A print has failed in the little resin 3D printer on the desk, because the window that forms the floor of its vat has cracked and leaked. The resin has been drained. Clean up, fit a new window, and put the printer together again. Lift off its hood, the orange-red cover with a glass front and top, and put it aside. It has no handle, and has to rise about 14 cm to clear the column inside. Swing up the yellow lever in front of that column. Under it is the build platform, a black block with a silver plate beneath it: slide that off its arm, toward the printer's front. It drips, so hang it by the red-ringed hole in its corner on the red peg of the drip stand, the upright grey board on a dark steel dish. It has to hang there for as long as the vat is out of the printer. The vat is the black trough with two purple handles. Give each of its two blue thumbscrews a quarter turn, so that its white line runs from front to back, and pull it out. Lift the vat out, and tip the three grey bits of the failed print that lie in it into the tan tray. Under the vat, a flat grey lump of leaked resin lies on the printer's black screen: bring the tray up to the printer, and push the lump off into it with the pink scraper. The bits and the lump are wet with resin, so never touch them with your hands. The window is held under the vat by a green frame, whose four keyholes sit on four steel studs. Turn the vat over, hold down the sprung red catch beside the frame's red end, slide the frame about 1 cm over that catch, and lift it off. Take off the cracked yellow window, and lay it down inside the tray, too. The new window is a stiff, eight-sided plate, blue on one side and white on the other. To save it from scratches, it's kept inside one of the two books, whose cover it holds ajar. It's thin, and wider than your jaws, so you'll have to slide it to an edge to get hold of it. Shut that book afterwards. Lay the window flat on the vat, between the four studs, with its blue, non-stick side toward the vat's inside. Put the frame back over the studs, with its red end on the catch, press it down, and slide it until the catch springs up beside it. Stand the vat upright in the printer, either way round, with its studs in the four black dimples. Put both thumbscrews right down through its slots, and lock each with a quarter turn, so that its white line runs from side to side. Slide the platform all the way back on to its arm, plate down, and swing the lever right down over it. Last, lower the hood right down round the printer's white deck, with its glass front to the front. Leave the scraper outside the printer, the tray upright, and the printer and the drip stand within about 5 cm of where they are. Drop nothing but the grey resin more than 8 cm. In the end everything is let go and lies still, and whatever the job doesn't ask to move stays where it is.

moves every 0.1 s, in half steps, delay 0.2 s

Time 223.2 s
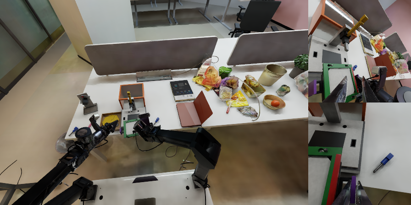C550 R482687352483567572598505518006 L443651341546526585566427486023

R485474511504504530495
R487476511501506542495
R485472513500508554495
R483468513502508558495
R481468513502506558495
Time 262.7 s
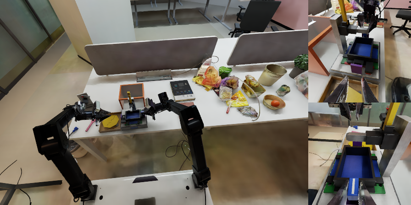C550 R472684377405529489489500599014 L422674369589534529531501405021

hold
R500502502
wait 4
R500502502500500500523 L474510498491492511515
R500502502500500500523 L448520495482486523515
R524484502500500502518 L430526491474482532508
R548464501 L431524489472484534500
R566452498500508502500 L433526490472484534500
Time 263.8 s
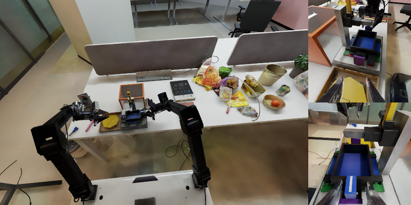C550 R472686378406532490490500599035 L414676368583546532538496407035

R569436495502516504500 L435528488472484532500
R543446493504512504500 L455524489478490523500
R544452497504518502500 L455522489478490523500
R555452492502524500500 L445524490476486526500
R544452499504520504500 L454520491483488521500
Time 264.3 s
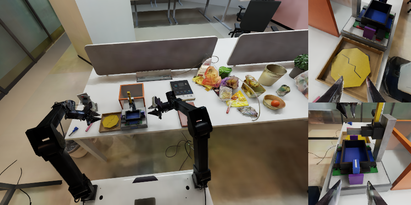C550 R486680377407536501501502600036 L402680367567568529548490413035

R518464503506508506500 L451522491480488523500
R500480500502500506500 L441524490476486528500
R498480498502496506500 L427528487472482534500
R498478498504496506500 L425528485470482534500
R498478498504496506500 L427528485470482534500
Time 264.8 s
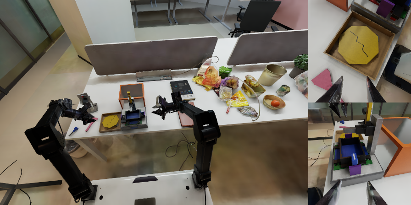C550 R492677377408537511512501599036 L388685366549584524559488420035

R498480498504496506500 L427528483470482534500
R498480498504496506500 L425526483470482534500
R498484498502498506500 L425526481470482536500
R498488498 L425524481470482536500
R500496500 L425522481472482536500
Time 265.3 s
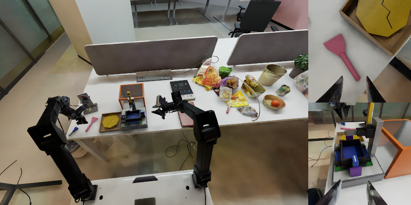C550 R492675377407535510510500599036 L372691364522597509572490431035

L451514485480488523500
L455512485483488521500
L455512487483488521500
L453514487480488523500
L469508488487492515500
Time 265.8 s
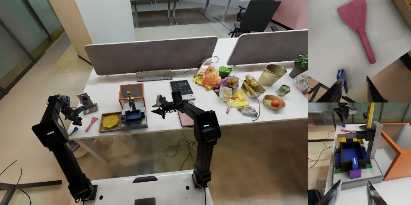C550 R492674377406534510510500599036 L359695362503600495580494440035

L475504488489494513500
L473504490489494513500
L471506490489494515500
L475504488489494513500
L479502491491494511500
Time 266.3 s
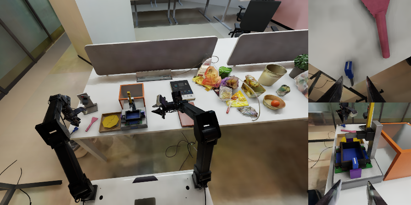C550 R492674377406534510510500599036 L354697361494599487583498444035

L479502491491496511500
L479504491489496511500
L479502491491496509500
L487502491493496508500
L491498491496498506500
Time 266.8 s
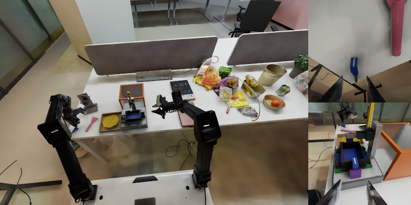C550 R492674377406534510510500599036 L350698361489598483585500447035

L494498494
L494498496
L494498496
L494498494
L496498496
hold
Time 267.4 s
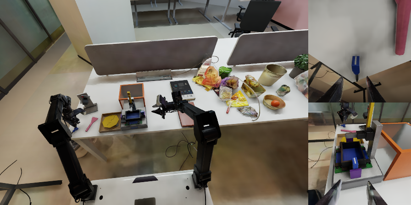C550 R492674377406534510510500599036 L349698360488598481585501448035

hold
hold
hold
L500518500
L498530498
L498526500
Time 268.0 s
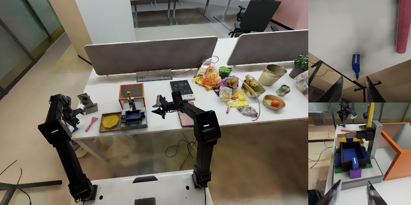C550 R492674377406534510510500599036 L349699360487597480585500448035

L496516504
L496514504
L496512504
L496504504
L496504504
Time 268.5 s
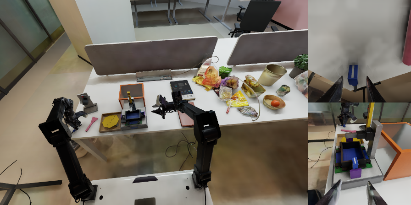C550 R492674377406534510510500599036 L349706359488597479585499448035

L498508502
L498510502
L496510502
L498506504
hold
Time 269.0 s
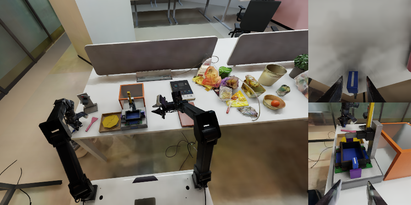C550 R492674377406534510510500599036 L349709359488597480585500448035

hold
hold
hold
L498498500500500500465
L498498500500500500465
L498498500500500500479
